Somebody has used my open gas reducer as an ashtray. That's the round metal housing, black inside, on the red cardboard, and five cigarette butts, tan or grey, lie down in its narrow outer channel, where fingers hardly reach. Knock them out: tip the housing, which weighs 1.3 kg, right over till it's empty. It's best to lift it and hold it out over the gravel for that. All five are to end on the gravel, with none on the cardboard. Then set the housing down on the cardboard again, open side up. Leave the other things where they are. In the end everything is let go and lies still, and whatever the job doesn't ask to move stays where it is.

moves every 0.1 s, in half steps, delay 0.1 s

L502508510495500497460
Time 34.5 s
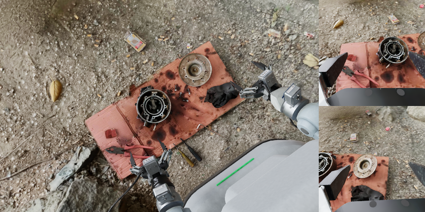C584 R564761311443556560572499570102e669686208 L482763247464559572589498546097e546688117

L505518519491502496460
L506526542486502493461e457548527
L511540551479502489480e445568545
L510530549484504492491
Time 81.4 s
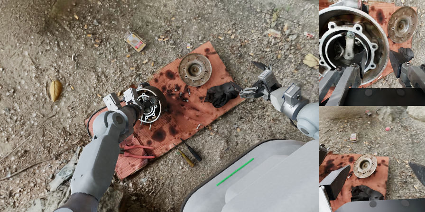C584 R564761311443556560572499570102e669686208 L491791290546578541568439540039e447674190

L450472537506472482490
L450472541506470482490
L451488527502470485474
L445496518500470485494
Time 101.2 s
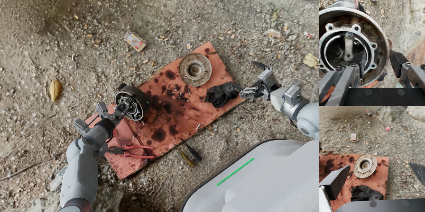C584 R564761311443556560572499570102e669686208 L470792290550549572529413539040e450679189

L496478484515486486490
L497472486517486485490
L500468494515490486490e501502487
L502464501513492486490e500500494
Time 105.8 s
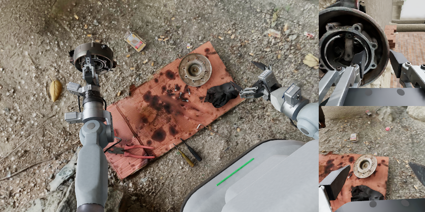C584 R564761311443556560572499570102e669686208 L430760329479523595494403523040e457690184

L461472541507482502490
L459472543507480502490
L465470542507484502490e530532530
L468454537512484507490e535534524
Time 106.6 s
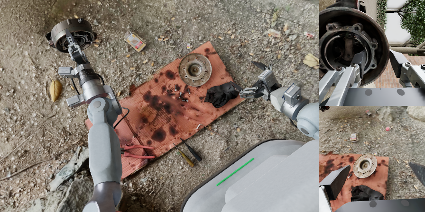C584 R564761311443556560572499570102e669686208 L418746340454503589498400503040e467700195

L490448509525494517490
L489446505525494517490e532520529
L491444504525494517490e533520533
L494440500527496516490
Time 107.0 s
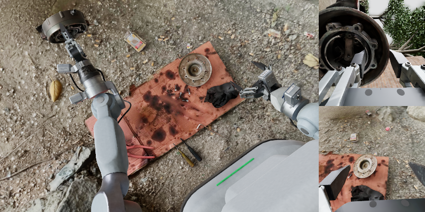C584 R564761311443556560572499570102e669686208 L415735341450482585508402484040e473703201

L498438499527498516490
L495434497525498517490
L498426499525500518490
L502424500526502520490
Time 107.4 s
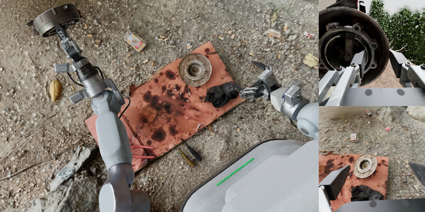C584 R564761311443556560572499570102e669686208 L414723339451462579518408466040e477704208

L504426499526502520490
L503424497523502519490
L503420495523502519490
L506420492520502516490
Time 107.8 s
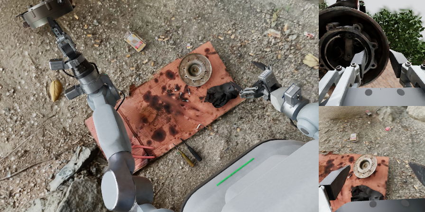C584 R564761311443556560572499570102e669686208 L414709337457442570529418450040e478702215

L509426494518502514490
L513438495513502511490
L512448499511502510490
L513462503506504507490
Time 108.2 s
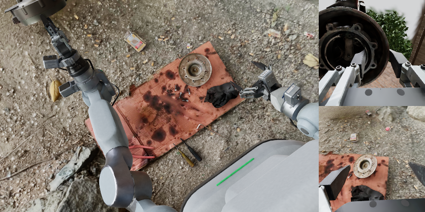C584 R564761311443556560572499570102e669686208 L414698334461433563534426442040e478700218

L512474505503504505490e501502498
L510484508e504504499
L505494505
L508500506
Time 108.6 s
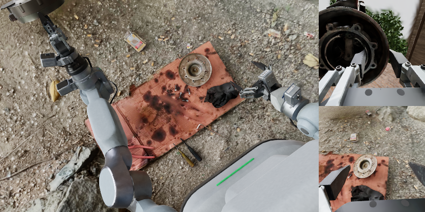C584 R564761311443556560572499570102e669686208 L414694334462431562535428440040e478700218

L510498508
L511496510
L510496508
L508496506
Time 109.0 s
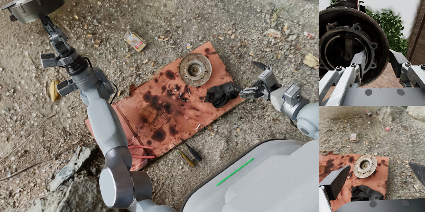C584 R564761311443556560572499570102e669686208 L415695334463431562535428440040e478701218

L505496505
L503498503
hold
hold
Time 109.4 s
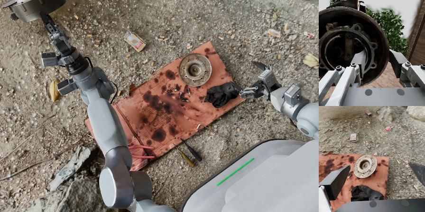C584 R564761311443556560572499570102e669686208 L416694335463431563534427441040e478701218

hold
L499504502498500499490
L499512502
L497532505493500496490
L496550509488500493490
L495566514483500490490
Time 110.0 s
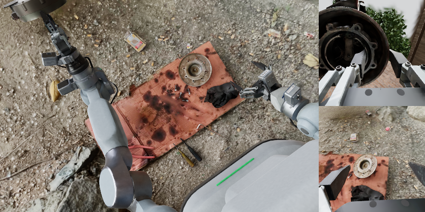C584 R564761311443556560572499570102e669686208 L415699337462435566533424444040e478701218

L497578511481498488490
L500558506487498491490
L501556506485500489490
L502564510478500485490
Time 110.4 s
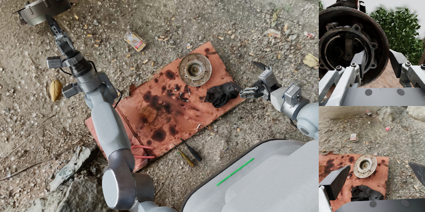C584 R564761311443556560572499570102e669686208 L414711339457446573527416454040e479703215

L503550503485500489490
L506548500485500489490
L506552509480500484490
L510568506473500482490
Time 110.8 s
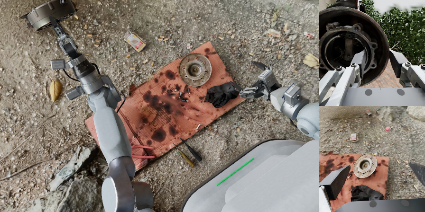C584 R564761311443556560572499570102e669686208 L413723341452463579519407468040e478704208

L513568503473502484490
L515558502476506485490
L517554502474508486490
L518554498474508486490e493504456
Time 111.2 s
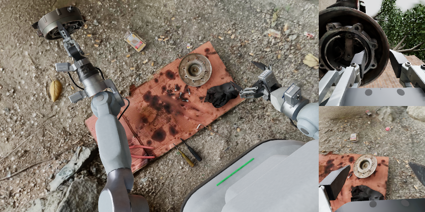C584 R564761311443556560572499570102e669686208 L415737341451486586508401488040e475705200

L521552493474508486490e496504460
L522548488476510485490
L521544486478512487490
L528546479481516488490
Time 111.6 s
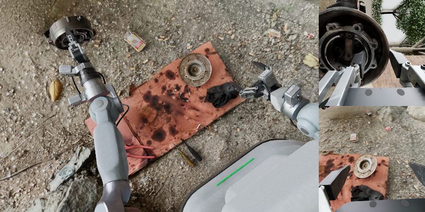C584 R564761311443556560572499570102e669686208 L419750339459510591497400509040e472704191

L537552474481520488490
L544546460485522491490
L544536452490520494490
L542528453493518496490
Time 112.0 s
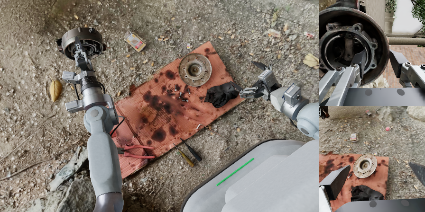C584 R564761311443556560572499570102e669686208 L428758331474521594494402520040e468701182

L546526452493518498490e502498450
L547524449495518497490e504498450
L541524449495516497490
L536522448496516499490
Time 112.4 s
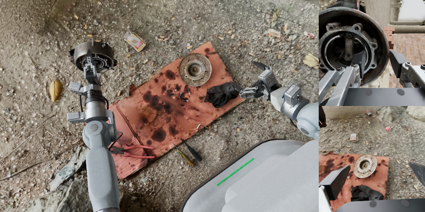C584 R564761311443556560572499570102e669686208 L437764321487526596497404526040e467699173

L540520447498516499490
L545522448498516499490
L546526445498516499490
L544524444497516497490
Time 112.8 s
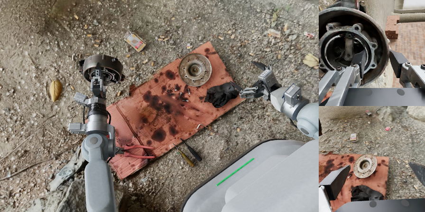C584 R564761311443556560572499570102e669686208 L445768311499529596500404529040e465696166

L540522447497516497490
L540522445498516499490e508496467
L542522444500516498490e510498467
L538520445500514498490
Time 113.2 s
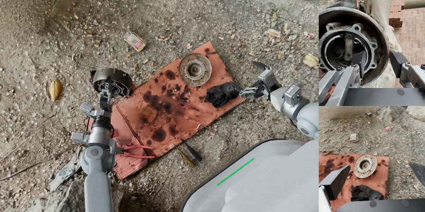C584 R564761311443556560572499570102e669686208 L453772301510531595504405530040e465694161

L534520446500516498490
L535524444498518499490
L536528446498518499490
L535532442498520499490
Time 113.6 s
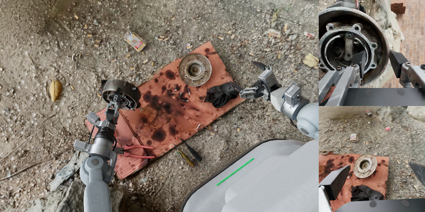C584 R564761311443556560572499570102e669686208 L463777290525532591509405530040e464692158

L534532444498522499490
L522526457496516499490
L515520468498514499490
L514514472500514498490
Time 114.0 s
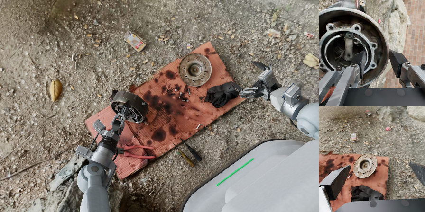C584 R564761311443556560572499570102e669686208 L469782281538534586514406531040e463691158

L512516474500512498490
L511514479500508498490
L506510484500506498490
L505508488500506498490e485492516
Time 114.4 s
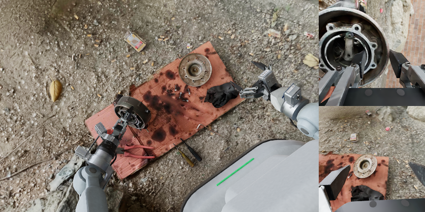C584 R564761311443556560572499570102e669686208 L471784277545535582517406530040e462690160

L506508490500506498490e484490518
L503506489500506498490
L501506489
L502508491500502498490
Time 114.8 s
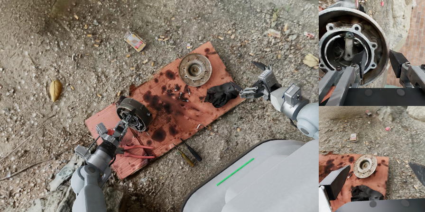C584 R564761311443556560572499570102e669686208 L472785276548536580519407530040e460689163

L506506490500504498490
L502504493e493496512
Le492494510
L496498501
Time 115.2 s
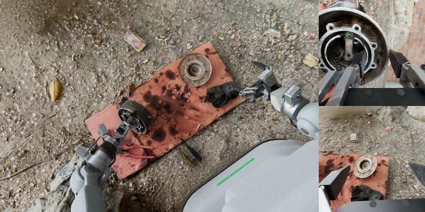C584 R564761311443556560572499570102e669686208 L474786274551536578520407530040e459689164

L494498501
L494498500
L494498500
hold
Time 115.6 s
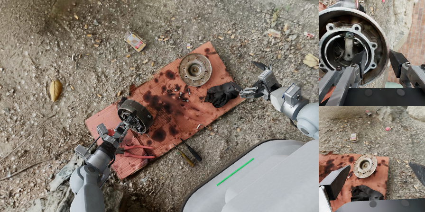C584 R564761311443556560572499570102e669686208 L473786275550536579519407530040e459689164

hold
hold
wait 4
L502504501
L505506503498504500490
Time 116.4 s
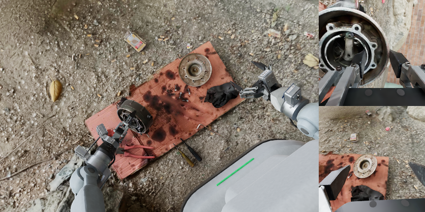C584 R564761311443556560572499570102e669686208 L473786275550535579519406530040e459689165

L510514506495508503490
L511518510491510506490
L514524515488510509490
L519526518484510512490e480484528
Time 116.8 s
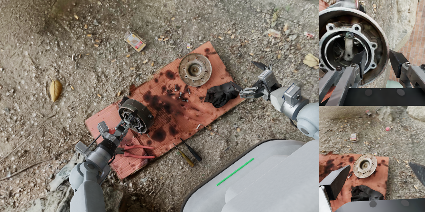C584 R564761311443556560572499570102e669686208 L474790277552543574524410535040e458688168

L526522522481510515490e477478524
L530520521480510517490
L529520517478508518490
L529522516478504520490
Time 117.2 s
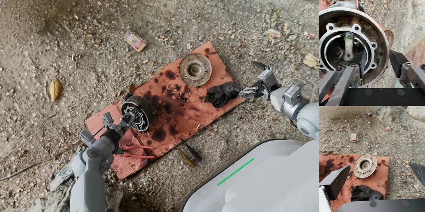C584 R564761311443556560572499570102e669686208 L478793282551556566534417545040e455686171

L528522514479504522490
L530520511481504521490e488486519
L528520512481502521490e488488526
L530522511481502521490
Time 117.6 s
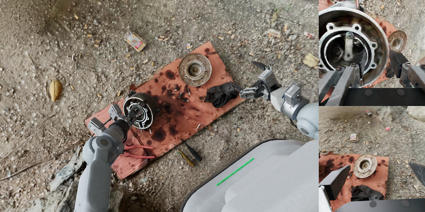C584 R564761311443556560572499570102e669686208 L483797286540573556546432557040e454684174

L530522511481502521490
L530520511480502519490
L530522511480502519490
L526522512481502521490
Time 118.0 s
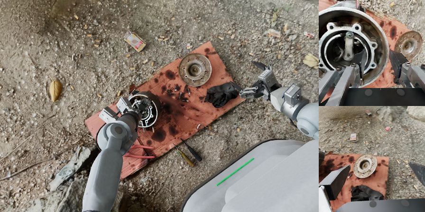C584 R564761311443556560572499570102e669686208 L486800288530583547553445564040e454686180

L525524510481502521490
L523526509479502522490
L522526507479502522490
L522526507481500521490
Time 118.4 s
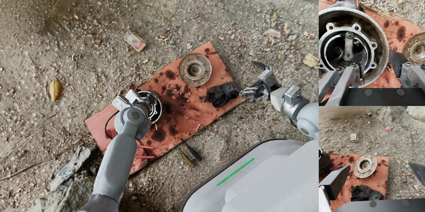C584 R564761311443556560572499570102e669686208 L490803292517592535559462571040e457689190

L518526506481500521490
L517528504478500520490
L513526503478500520490
L510524500482500519490
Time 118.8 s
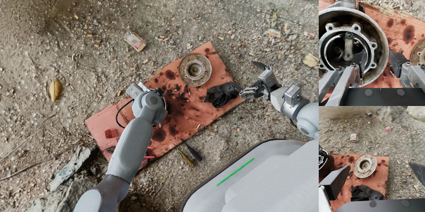C584 R564761311443556560572499570102e669686208 L494807295505597523562479576040e462693201

L503520497485500514490e530520536
L500518494485500514490
L499518494485498514490
L501518496485500516490
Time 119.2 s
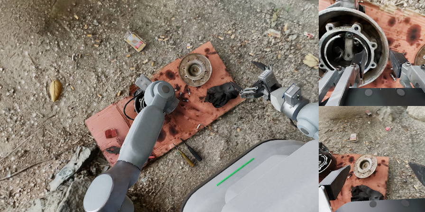C584 R564761311443556560572499570102e669686208 L496809296497599515562490578040e467696209

L496514493490500511490
L496512491492500508490
L494512491492500510490
L493510489492500508490
